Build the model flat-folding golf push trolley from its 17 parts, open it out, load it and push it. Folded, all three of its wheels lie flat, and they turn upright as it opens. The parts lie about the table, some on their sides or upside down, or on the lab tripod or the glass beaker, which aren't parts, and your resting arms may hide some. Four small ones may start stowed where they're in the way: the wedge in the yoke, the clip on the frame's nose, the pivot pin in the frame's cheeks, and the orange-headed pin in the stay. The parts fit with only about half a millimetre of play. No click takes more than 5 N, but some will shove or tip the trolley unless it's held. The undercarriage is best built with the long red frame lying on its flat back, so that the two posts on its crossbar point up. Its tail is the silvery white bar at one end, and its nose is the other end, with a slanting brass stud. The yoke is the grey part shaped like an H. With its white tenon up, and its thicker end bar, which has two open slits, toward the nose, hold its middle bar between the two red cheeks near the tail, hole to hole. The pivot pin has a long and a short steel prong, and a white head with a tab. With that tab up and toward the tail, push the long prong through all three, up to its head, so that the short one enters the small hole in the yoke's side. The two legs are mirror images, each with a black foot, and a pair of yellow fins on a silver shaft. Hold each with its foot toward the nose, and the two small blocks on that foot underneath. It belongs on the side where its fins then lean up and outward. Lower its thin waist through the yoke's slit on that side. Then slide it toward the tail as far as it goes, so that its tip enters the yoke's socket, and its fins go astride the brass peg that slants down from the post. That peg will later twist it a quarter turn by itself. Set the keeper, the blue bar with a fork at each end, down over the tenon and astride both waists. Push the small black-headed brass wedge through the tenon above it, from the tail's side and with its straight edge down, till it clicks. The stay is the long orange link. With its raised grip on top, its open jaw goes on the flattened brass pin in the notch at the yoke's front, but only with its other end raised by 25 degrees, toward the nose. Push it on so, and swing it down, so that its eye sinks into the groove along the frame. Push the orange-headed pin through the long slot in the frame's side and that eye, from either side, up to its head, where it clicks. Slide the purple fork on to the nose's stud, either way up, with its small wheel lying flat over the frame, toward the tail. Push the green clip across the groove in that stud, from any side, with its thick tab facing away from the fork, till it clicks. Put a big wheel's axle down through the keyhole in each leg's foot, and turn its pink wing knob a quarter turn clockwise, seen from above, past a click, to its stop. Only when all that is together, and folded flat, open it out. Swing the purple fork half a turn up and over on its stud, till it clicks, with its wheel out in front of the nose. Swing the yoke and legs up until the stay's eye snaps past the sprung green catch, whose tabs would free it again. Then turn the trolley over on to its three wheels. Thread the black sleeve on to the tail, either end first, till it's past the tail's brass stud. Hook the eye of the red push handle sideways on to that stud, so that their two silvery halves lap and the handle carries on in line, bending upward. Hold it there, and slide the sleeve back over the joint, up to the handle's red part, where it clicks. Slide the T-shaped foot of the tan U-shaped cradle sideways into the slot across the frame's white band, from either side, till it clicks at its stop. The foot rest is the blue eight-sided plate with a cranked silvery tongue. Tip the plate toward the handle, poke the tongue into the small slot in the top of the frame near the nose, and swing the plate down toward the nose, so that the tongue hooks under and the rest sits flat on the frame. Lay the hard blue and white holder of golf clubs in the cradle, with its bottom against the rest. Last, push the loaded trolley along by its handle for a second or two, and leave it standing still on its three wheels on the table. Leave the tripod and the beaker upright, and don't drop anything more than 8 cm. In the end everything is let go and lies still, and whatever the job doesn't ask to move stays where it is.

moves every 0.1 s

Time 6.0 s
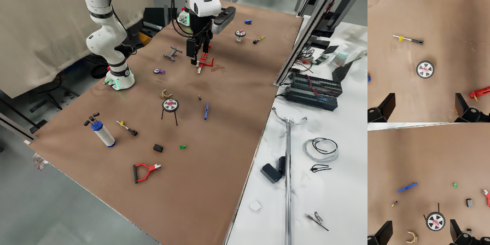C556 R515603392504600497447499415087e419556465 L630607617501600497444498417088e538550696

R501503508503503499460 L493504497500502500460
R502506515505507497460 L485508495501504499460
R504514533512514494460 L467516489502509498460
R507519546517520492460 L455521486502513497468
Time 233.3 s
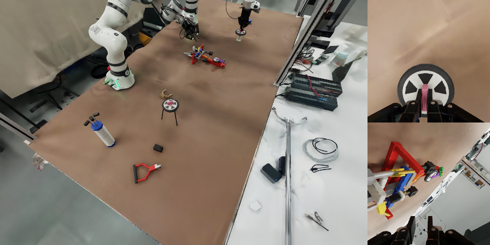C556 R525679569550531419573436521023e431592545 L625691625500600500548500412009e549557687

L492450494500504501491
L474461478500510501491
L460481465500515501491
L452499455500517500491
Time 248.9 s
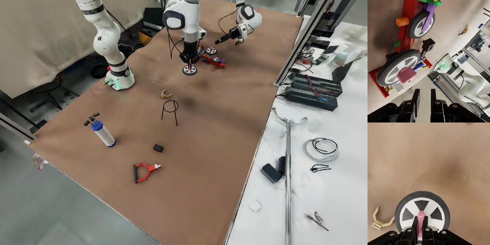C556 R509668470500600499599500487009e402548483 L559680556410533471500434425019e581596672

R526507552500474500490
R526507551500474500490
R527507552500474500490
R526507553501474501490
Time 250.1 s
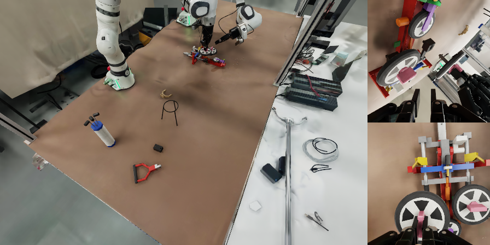C556 R538681534500600500552500585009e435563498 L559680556410533471500434425019e581596672

R507519505499495500490
R503507503
R501498500
hold
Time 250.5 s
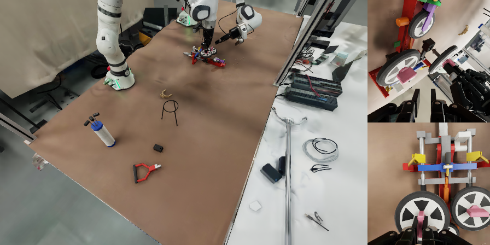C556 R539685535500600499550501587009e438565498 L559680556410533471500434425019e581596672

hold
hold
hold
R500502499501500499490
R500503499503500499490
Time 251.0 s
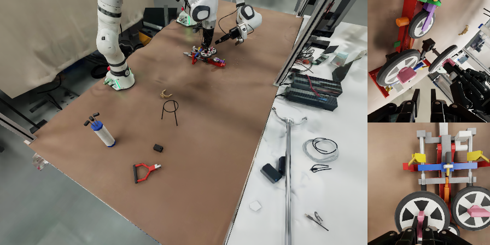C556 R540685535501600500550500587009e438565498 L559680556410533471500434425019e581596672

R500506499
R500506500
R500507502
R500509502
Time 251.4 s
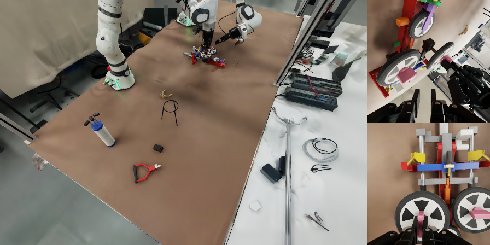C556 R539688535501600501550498587009e439565498 L559680556410533471500434425019e581596672

R501509500
R501508500
R501504500
R500504500
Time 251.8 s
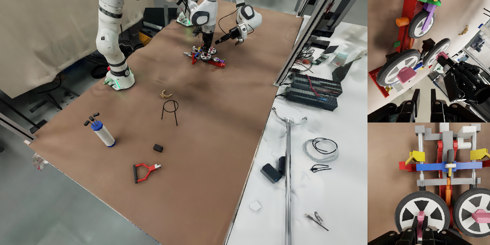C556 R539691535501600502550498587009e440567498 L559680556410533471500434425019e581596672

R500505500
R501505500
R501506500
R501506500
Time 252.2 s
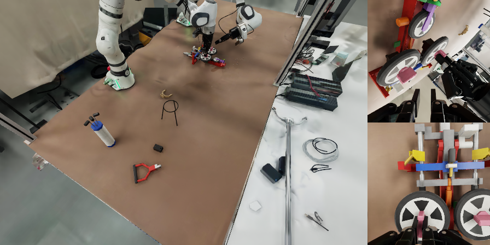C556 R539693535501600502550498587009e441567498 L559680556410533471500434425019e581596672

R501505500
R501502500
hold
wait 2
R500500500500515500490
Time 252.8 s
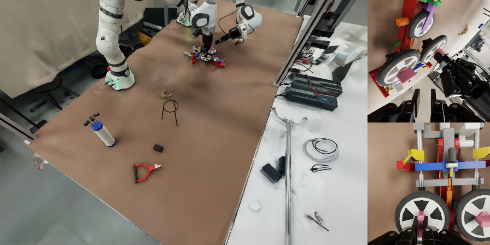C556 R540694535501600502554498584009e442568498 L559680556410533471500434425019e581596672

R500500500500530501490
R500500500500534501490
R500500500500534501490
R500500500500533501490
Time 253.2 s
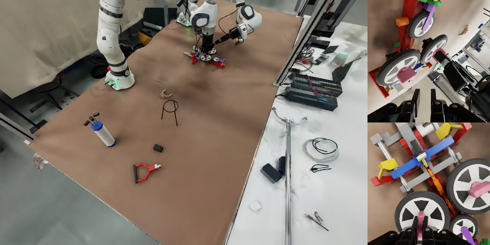C556 R540694535501600501588499547009e441568500 L559680556410533471500434425019e581596672

R500500501500533501490
R499500501501534501490
R499500501501534501490
R500500500500530501490
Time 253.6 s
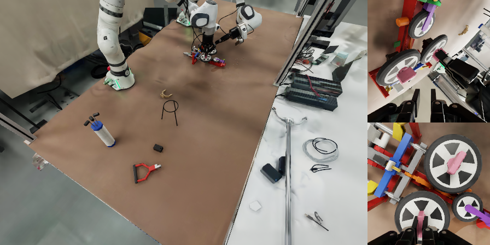C556 R540693535501600502600500498010e441568502 L559680556410533471500434425019e581596672

R500500501500526501490
R500500501500525501490
R500501500500525501490
R500500501500525501490
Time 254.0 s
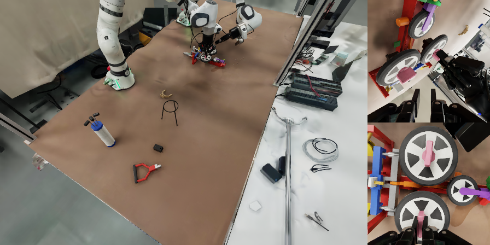C556 R540693535500600501591500459010e440568504 L559680556410533471500434425019e581596672

R500500501500525501490
R500500500500514500490
hold
hold
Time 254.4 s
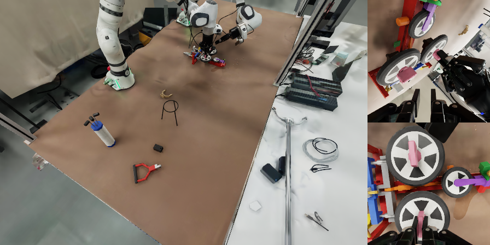C556 R540694535500600501583500445009e440568505 L559680556410533471500434425019e581596672

hold
hold
R500500501501500500514
R500500501501500500509
R500500501500500500509
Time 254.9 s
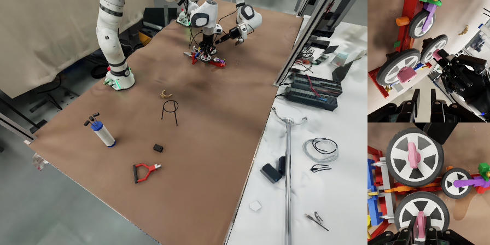C556 R540693535501600502583500444018e440568505 L559680556410533471500434425019e581596672

hold
hold
hold
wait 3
R500494500500500500507 L503502497503497499513
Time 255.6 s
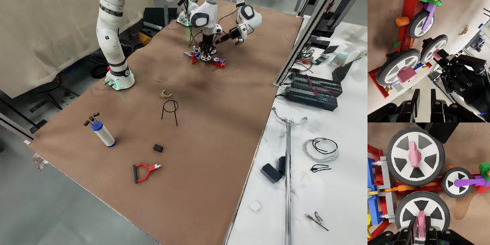C556 R540693535500600501583500444019e439567505 L559680556410533470501434424020e580596672

R500487500500500500507 L506504495507493498513
R493475505500499500505 L513508489515484495511
R487469510 L518511485521477493500
R473482525499497500500 L520513482522472493500
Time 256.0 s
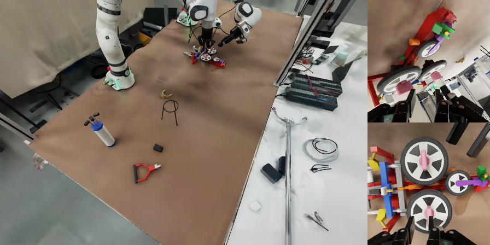C556 R536683539500600501584500446025e435564504 L566684550423548458519454413032e576589672

R464499534499496500500 L520514481522469495500
R466515534499497500500 L522517481520467497500
R474517526500498499500 L522515481518466497500
R488516510 L518516481515467498500
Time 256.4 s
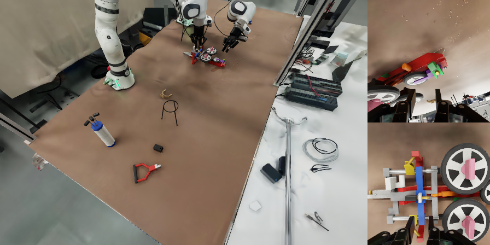C556 R524688551500600500586500450025e430562507 L576691542451565442560477423032e568581668

R497516503 L513517481513469499500
R503509498 L503516484506483500500
R502503500 L497514487501496499500
L500508494
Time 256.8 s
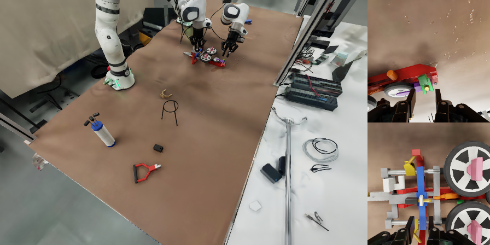C556 R524691552500600500586500449025e432562507 L577697536464571439575482436032e563582663

L502503498
L499498500
hold
hold
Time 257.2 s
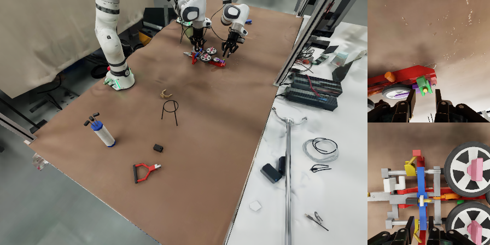C556 R524691552500600500586500449025e431562507 L577697536464571439575482436032e563583662

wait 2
R500501500 L499502499503494506494
R500503500 L498504497507487511494
R500507500 L497506494509484514500
R501510500 L496507491509482516500
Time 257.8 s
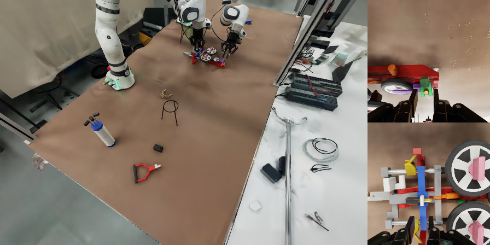C556 R523693551500600500586500450025e432563507 L576699535464571439587503452026e562583661

R501512500499500500500 L496509490504490509500
R501512500 L497511491
R502511501 L499506493494510491500
R502512502 L499501496489521482500
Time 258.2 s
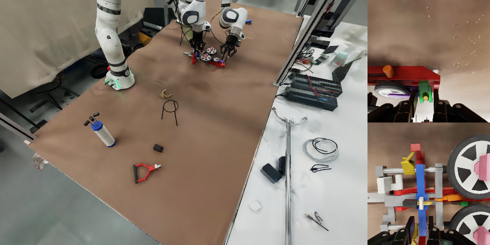C556 R523697551500600499586500450025e434564509 L575701532464571439584496446026e562586658

R502511501 L501499500488524480500
R502510501 L501501501488524480500
R502507501 L501502500488524479500
R501505501 L500501499487524479500
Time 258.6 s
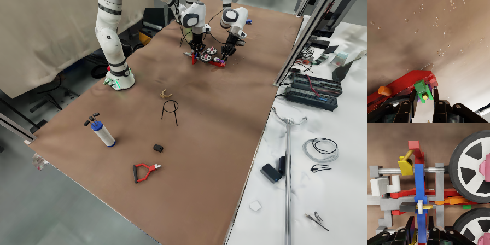C556 R523701551500600499586500450025e435566509 L575701532464571440552462424026e565587660

R501502501 L500501499487524480500
L500501499488524480500
L500502499488524480500
L500501499488523480500
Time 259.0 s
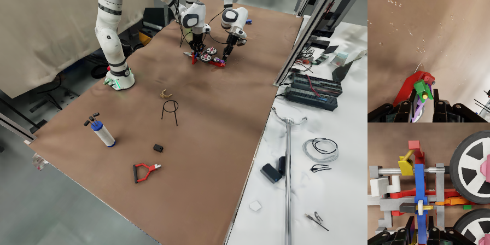C556 R523701551500600499586500450025e436566509 L575701532464571440506438422026e568588662

L500502500487523480500
L501501500487524479500
L499503498491518485500
L498505496494511491500
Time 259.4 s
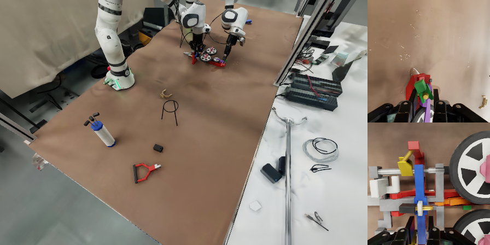C556 R523701552500600499586500450025e436566510 L575701532465571439467430437026e571591664

L498506495497505496500
L498507496
L500505498
L501502498
